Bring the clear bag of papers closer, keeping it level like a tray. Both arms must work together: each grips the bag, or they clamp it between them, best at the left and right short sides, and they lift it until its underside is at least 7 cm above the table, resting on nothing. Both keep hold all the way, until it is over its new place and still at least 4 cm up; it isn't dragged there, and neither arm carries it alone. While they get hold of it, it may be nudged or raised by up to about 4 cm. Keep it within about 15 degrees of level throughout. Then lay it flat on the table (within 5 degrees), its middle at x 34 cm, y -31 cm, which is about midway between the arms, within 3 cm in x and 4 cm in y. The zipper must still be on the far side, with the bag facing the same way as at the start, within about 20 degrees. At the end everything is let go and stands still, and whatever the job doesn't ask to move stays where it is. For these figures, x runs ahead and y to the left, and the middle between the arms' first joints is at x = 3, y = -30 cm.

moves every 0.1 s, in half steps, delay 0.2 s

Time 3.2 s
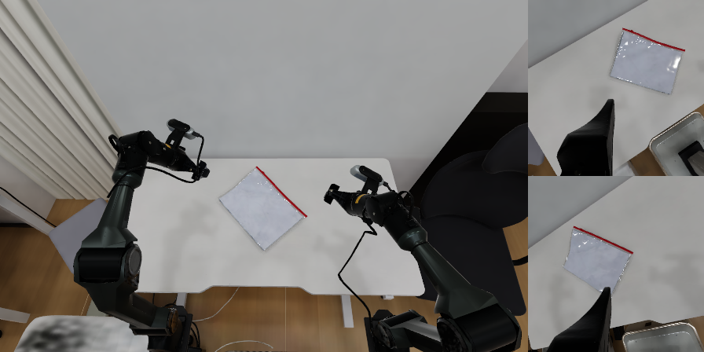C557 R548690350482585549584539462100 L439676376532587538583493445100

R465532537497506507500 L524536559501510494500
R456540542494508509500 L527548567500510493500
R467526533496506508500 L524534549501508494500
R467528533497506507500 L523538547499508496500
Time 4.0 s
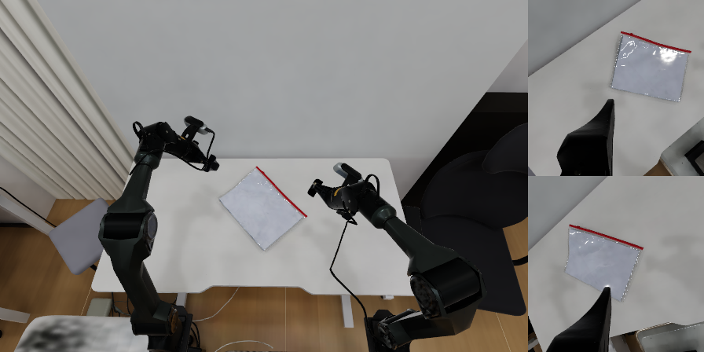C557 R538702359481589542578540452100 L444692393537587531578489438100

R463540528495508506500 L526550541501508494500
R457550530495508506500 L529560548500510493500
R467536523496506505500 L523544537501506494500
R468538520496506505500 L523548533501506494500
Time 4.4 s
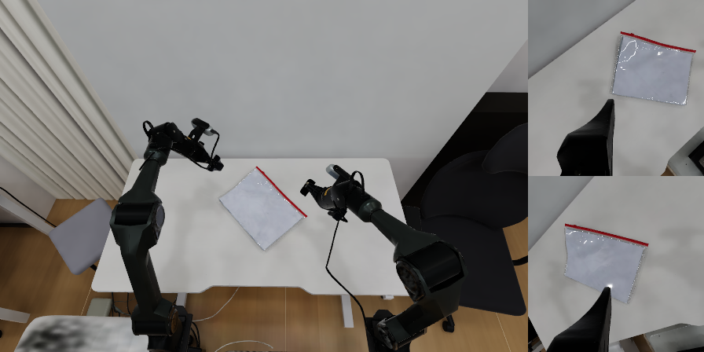C557 R534710363480590539574539446100 L446702399540588527575486435100

R464542522495508506500 L524554535501508494500
R458554524495510506500 L529564541500510493500
R468538517496506505500 L523548530499506496500
R469540514496506505500 L524550525499506496500
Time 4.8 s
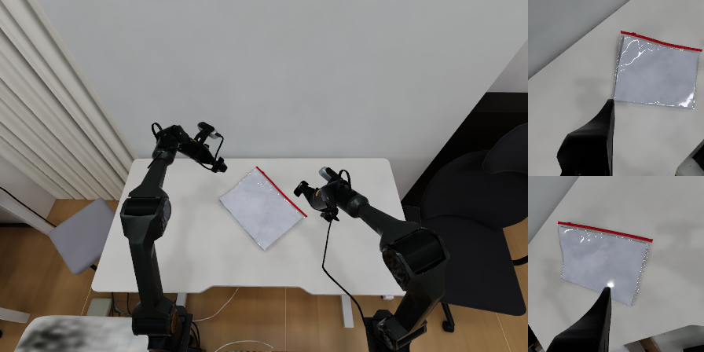C557 R530716365481591536572538443100 L447710403542588525573484433100

R466546514496508505500 L524556525501508494500
R460558516495510506500 L528570529500508493500
R468542513496508505500 L523550523501506494500
R468544510496506505500 L523552518501506494500
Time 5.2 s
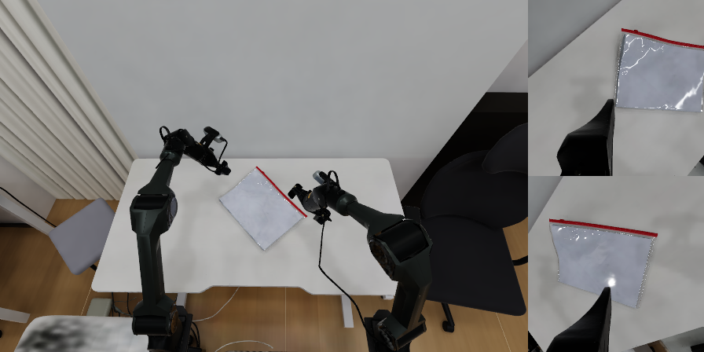C557 R525726367481593532569536437100 L450723408544587521570482430100

R465548510496508505500 L524558520501506494500
R462560509496510505500 L526570523500508493500
R470544506498508504500 L523552516501506494500
R472544505498508504500 L522552511501506494500
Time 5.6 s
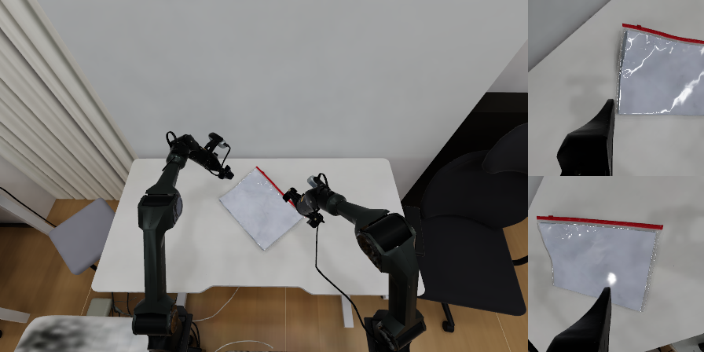C557 R521735367481594529566535433100 L452734411546587518567479429100

R475544505497506502500 L524548510501506494500
R473544507497506502500 L524550513501506494500
R476540504497504502500 L523546508501504494500
R481528504 L519532506501504494500
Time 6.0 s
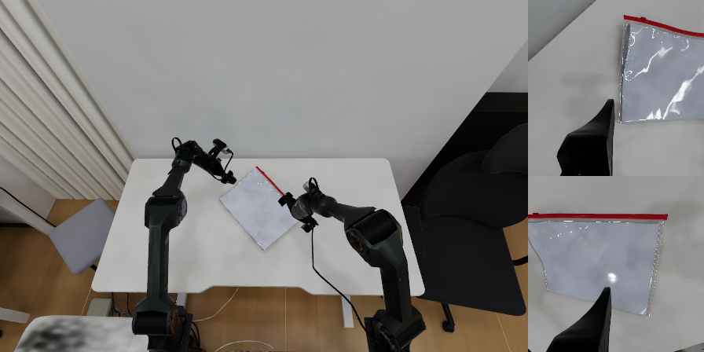C557 R517743367481594527562533429100 L453744412548587515564477427100

R483522504499504503500 L518522505501502494500
R483520504 L517516507502502496500
R483518504 L516516506
R485516503499504503500 L516514506
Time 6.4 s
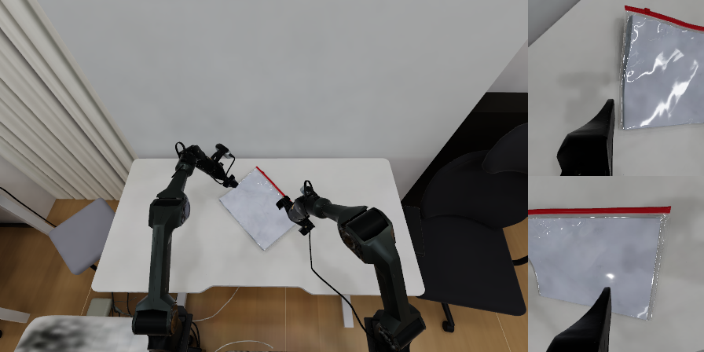C557 R516748367482595525561531427100 L454751412549586513563476426100

R485514503 L518514505502502496500
R486514505 L516512506504502495500
R487514502 L516512506504502495500
R488512504 L516508506
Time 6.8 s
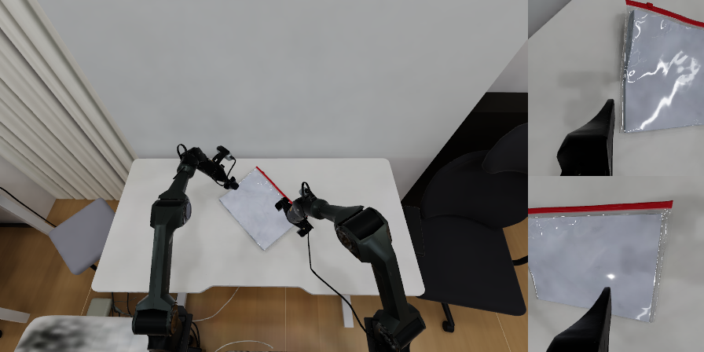C557 R514751367482595525560531426100 L455754412549586513563475426100

R491506504 L513504505
R492502506 L513500505
R492500506 L513496505
R493500505 L513496505
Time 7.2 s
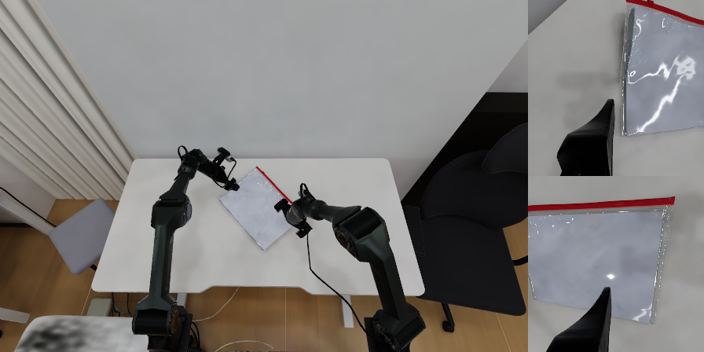C557 R514753366482595525560530426100 L455756412550586512562475425100

R493500505 L513496505
R493500505 L513496505
R493502505 L512496504
R493502505 L512496504
R493500505 L512496504
R492500503 L512496504
R494500502 L512496504
R494500502 L509496503
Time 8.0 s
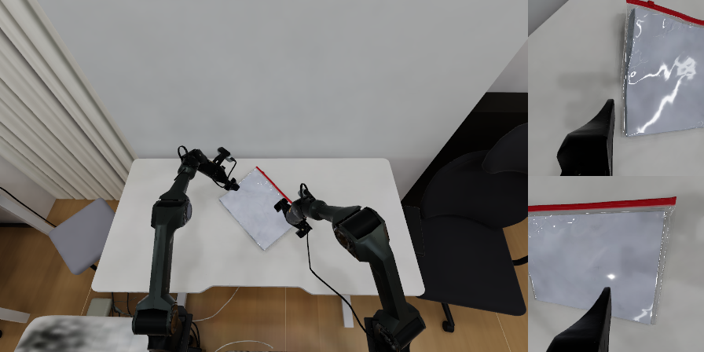C557 R514753367482595525559531426100 L455756412550586513562476425100

R495500503 L509498503
R495500503 L509498503
R495500503 L507498503
R495500503 L507498503
R497502502 L505498504
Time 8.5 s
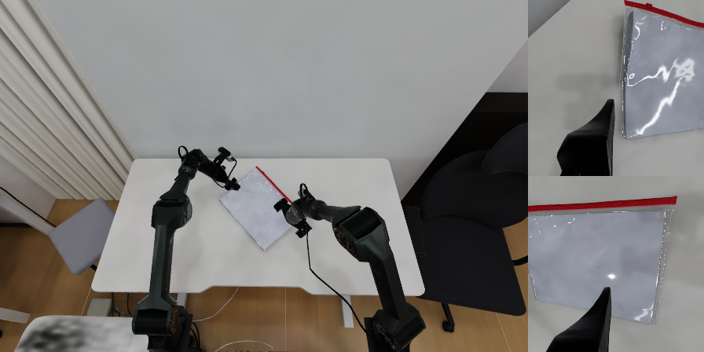C557 R513753367482595525559531426100 L456756412550585513562475425100

R496500501 L505498504
L504498502
L506498501
L506498501
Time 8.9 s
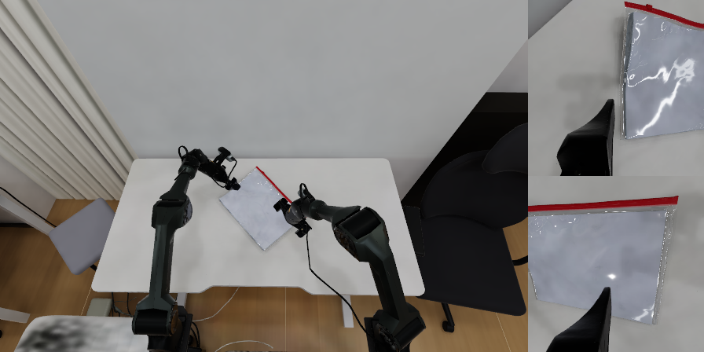C557 R513753367481595525559531426100 L456756412550585513561475425100

L506498501
L506498501
L506498501
L506500501
R504526512497504499500 L510528508501500497500
R507550524496506498500 L515556514504502495500
R509554523496504498500 L516562513504502495500
R508562519495504496500 L525568507504502495500
R505566518495502496500 L533568509507502495500
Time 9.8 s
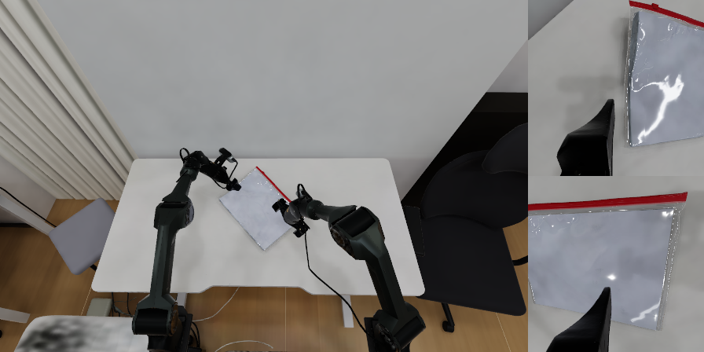C557 R512758369482595524559530425100 L457761414551585514561476425100

R503562518 L534558510510502498500
R504554512 L533550509509500499500
R504538512 L525536505507500500500
R501526516 L521524502
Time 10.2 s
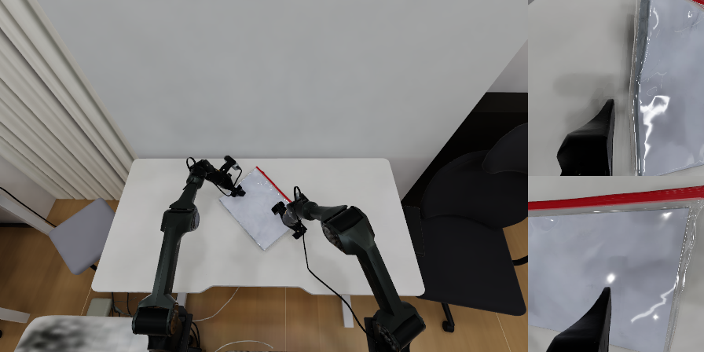C557 R511769371484596522558527424100 L461773414553584516560477423100

R494512523 L525512487497502495500
R489504530504502502500 L533510470487504492500
R492506520 L539510461484506491500
R498506511500502500500 L541512457483506493500
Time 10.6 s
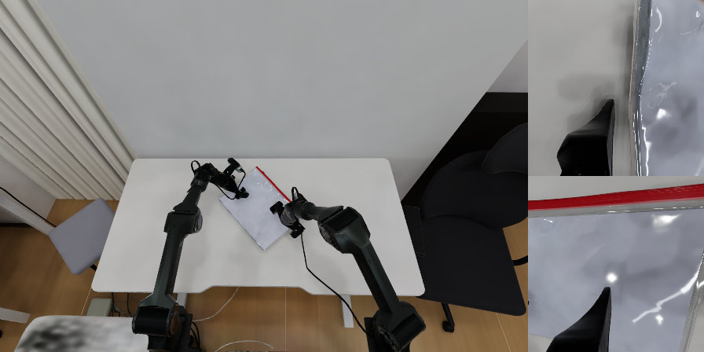C557 R509771374483596524558529424100 L464776415553583518560479423100

R500506507 L538514457483508493500
R501506504 L535516456484508494500
R497504509503500501500 L540516453481508494500
R494502512 L544518448481510494500
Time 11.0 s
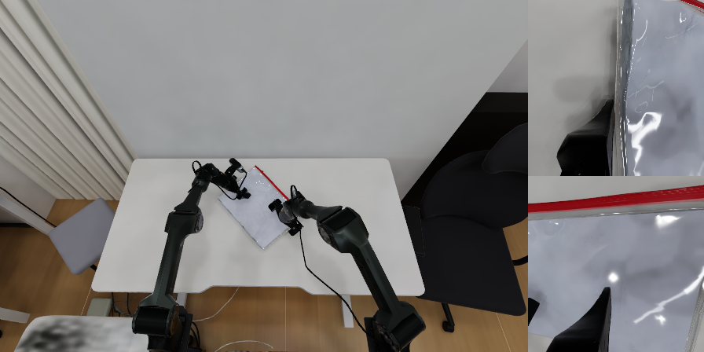C557 R508771376482595524558530424100 L466776414555582517559477422100

R491500516506500501500 L547518445480510492500
R489498520507500503500 L552518442480510492500
R488496525508500504500 L556520437477512492500
R485496527511498505500 L559520435477512492500
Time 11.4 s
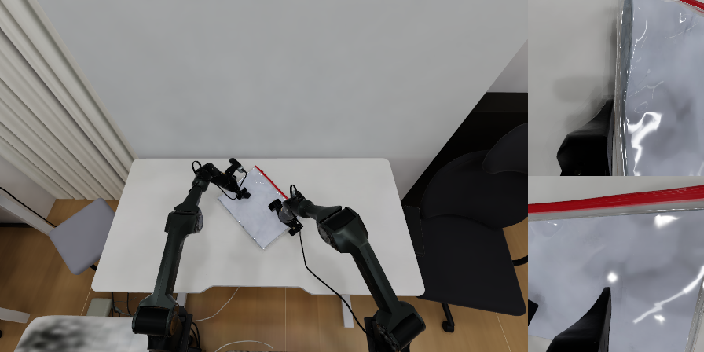C557 R508772376483596523557529423100 L466776414555582517559477423100

R487494526511500505500 L559520435477514492500
R487494526511500505500 L559520435477514492500
R487494526511500505500 L559520435477514492500
R487494526511498505500 L558520436477514492500
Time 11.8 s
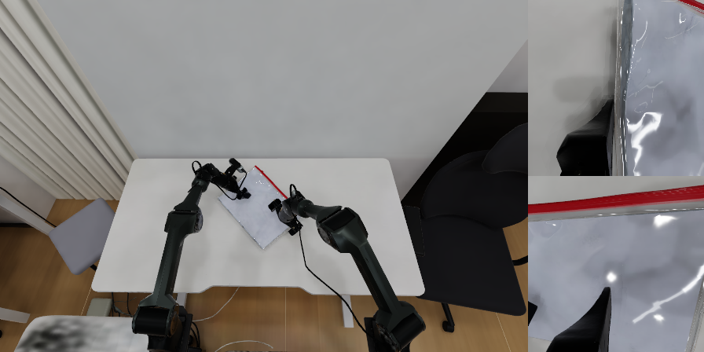C557 R508772376483596522557528423100 L466776414555582517559476423100

R487494526512498506500 L558520436477514492500
R487494526512498506500 L559520435477514492500
R487494526512500506500 L559520435477514492500
R487494526512498506500 L558520436477512492500
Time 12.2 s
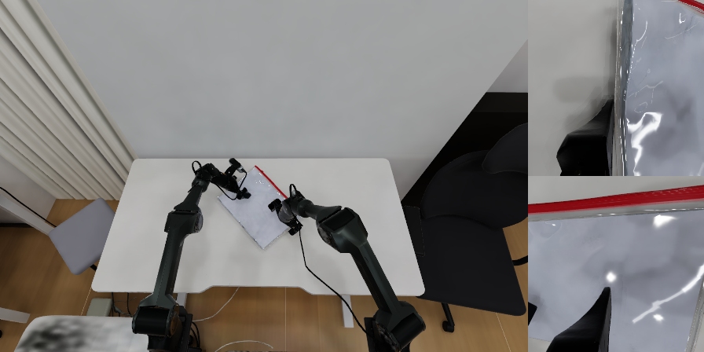C557 R508772376484596522557527423100 L466776414555582517559476423100

R483476529515498507500 L558504436477514492500
R481458533515498507500 L558488436474514491500
R480432534517500510500 L558466436476514490500
R476406536520500511500 L559444437476514490500
R475374537522500514500 L561418441482514491500
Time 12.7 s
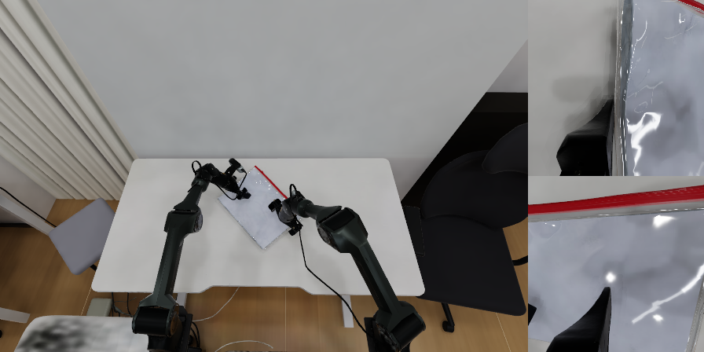C557 R508772376484596522557527423100 L466775414555582517559476423100

R472352537526500516500 L562400442484512491500
R478352528526500516500 L565400433484512491500
R482360520525500515500 L569410428485512493500
R486384515522500514500 L573434423484514491500
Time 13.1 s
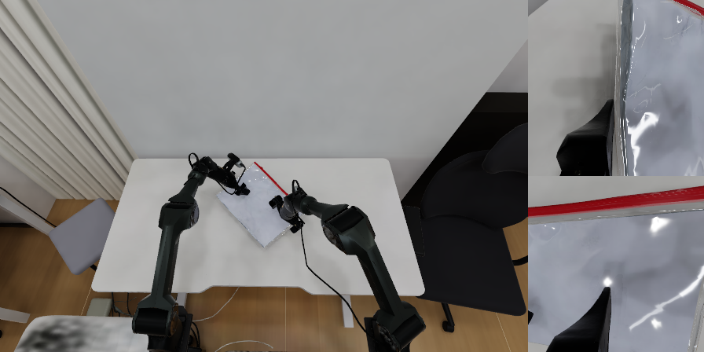C557 R509762375483596522557528423100 L466764411555582514559473424100

R486402512521500512500 L575452421484514491500
R480424521521500512500 L570474429484514491500
R477440530521498512500 L565488440484514491500
R472448537521500512500 L560496446484514491500
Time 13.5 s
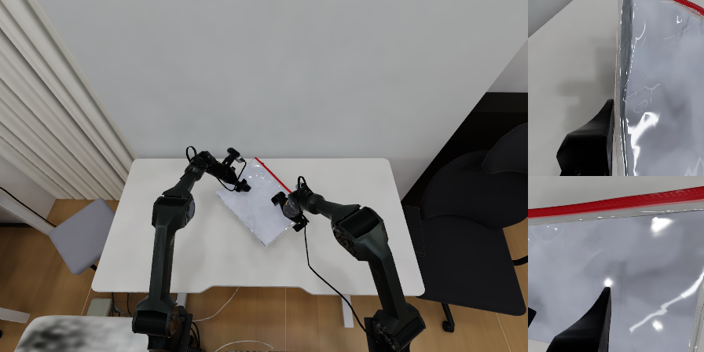C557 R511749371482595524557530424100 L468751408555582514559473424100

R470450541521500512500 L560498449484514491500
R470450541521500512500 L560498449484514491500
R470450541521500512500 L558496450484514491500
R470450541521500512500 L558496450484514491500
R470450541521500512500 L558496450484514491500
R473450531521500512500 L563498439484514491500
R479452519521500512500 L566498427484514491500
R487456502520500511500 L573498408483514490500
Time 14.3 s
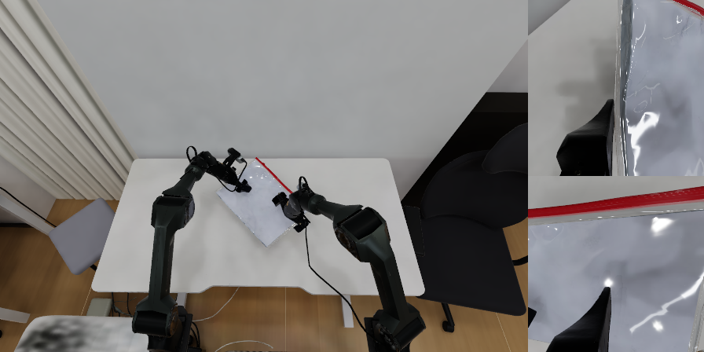C557 R512747370482595524557530423100 L469750406555582514559473424100

R492458491520500511500 L579496396483514490500
R496460481521500512500 L583496384483514490500
R502462474521498512500 L587496376485514489500
R494462487521498512500 L580494391485514489500
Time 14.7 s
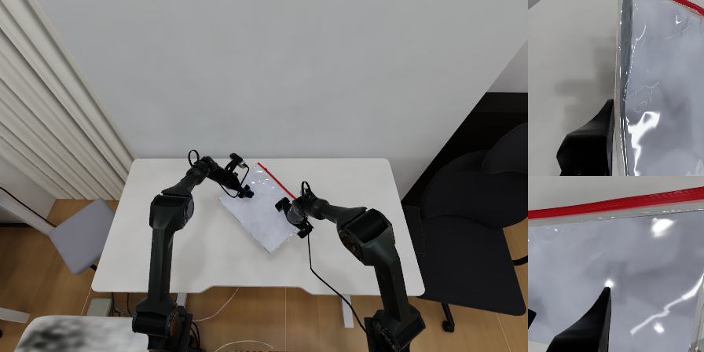C557 R515748363483596523557528423100 L472751399556582512559471425100

R494462487522500514500 L579494389486514490500
R495462482523500516500 L580492384486514490500
R493464483523500516500 L578492385486514490500
R494470480523500516500 L579498382488514489500
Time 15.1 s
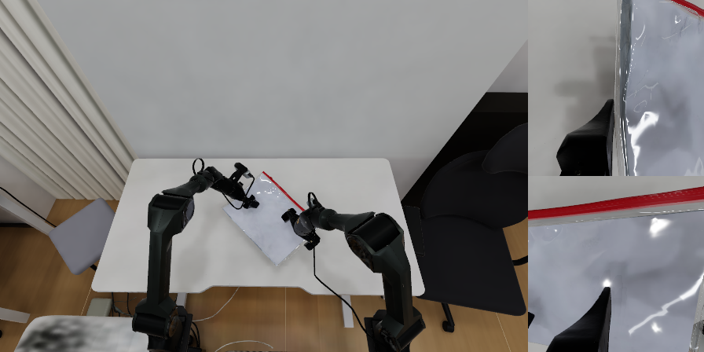C557 R520748353484596522558527423100 L476751389557581511559469425100

R494474477523500516500 L578500378488514489500
R491474484523498516500 L576500384486514487500
R484494499522500514500 L570520398484514487500
R480516509522500514500 L565538408483514485500
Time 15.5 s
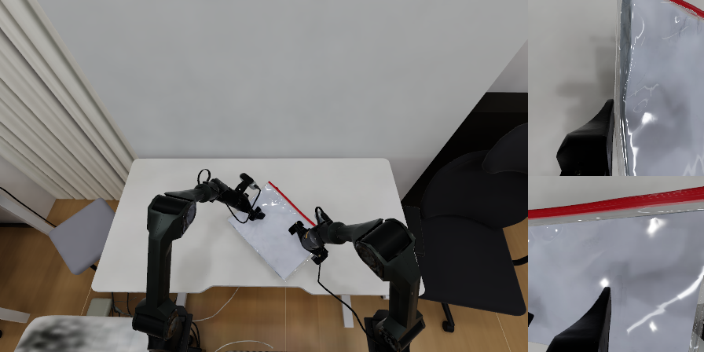C557 R526749340484596522558528423100 L483752376557581511558469425100

R475520520522498514500 L561542416483514485500
R470532531521498512500 L554554424483514485500
R465534541518500512500 L550554431484514487500
R463530548518498512500 L547550438484514487500
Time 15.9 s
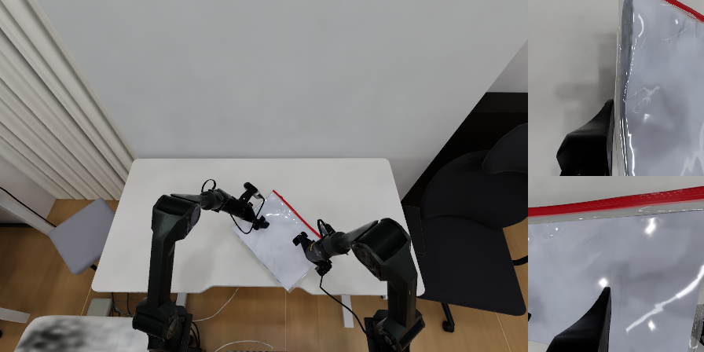C557 R529756333484596523557528423100 L486759370559580510557467425100

R460512552519498514500 L548534443485514486500
R459504553519498514500 L547524448486514487500
R457500557520498515500 L547518453488514486500
R455498558522498514500 L547516453488514486500
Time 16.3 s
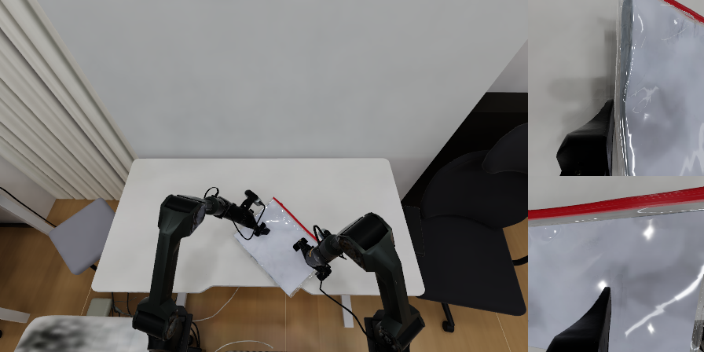C557 R530765332485597521558525423100 L486768368559580509558465426100

R457494557522498514500 L547514453488514486500
R457490557522498514500 L547508453487514485500
R457484557520498515500 L547502453487514485500
R455484558520498515500 L547502453488514486500
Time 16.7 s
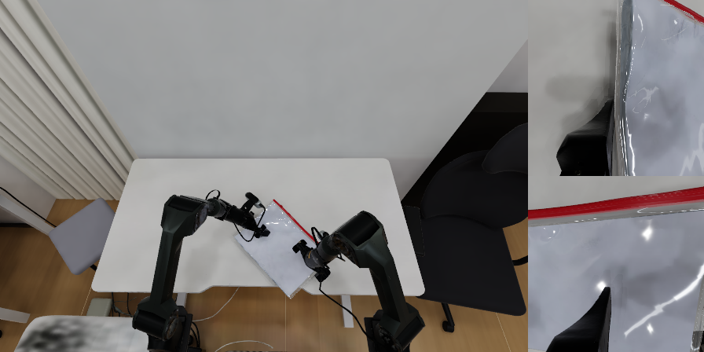C557 R530770332486597520558525422100 L486772368559580508558465426100

R455486558523498516500 L546504451490514485500
R457488557523498516500 L547506453490514485500
R457482557523498516500 L546504451488514486500
R455476558523498516500 L543500450486514487500
